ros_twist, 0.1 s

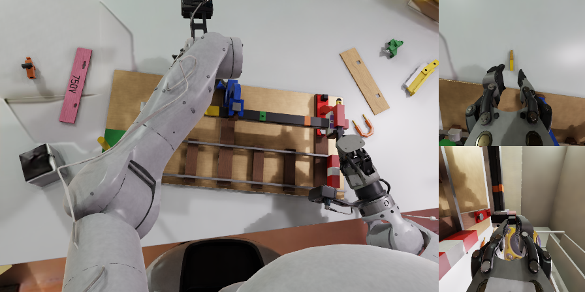R 350 -198 119, 92 39 -1, 2 -3 100, 14. L 589 119 53, 50 2 -87, 5 -100 0, 26. Camera 155 195 868, 23 -14 -96, -3 -99 14

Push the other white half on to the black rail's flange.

right_twist: {linear: {x: 0.004, y: -0.001, z: 0.000}, angular: {x: 0.00, y: 0.00, z: 0.00}}
right_gripper: {position: 0.011}
left_twist: {linear: {x: 0.000, y: 0.000, z: 0.000}, angular: {x: 0.00, y: 0.00, z: 0.00}}
left_gripper: {position: 0.025}
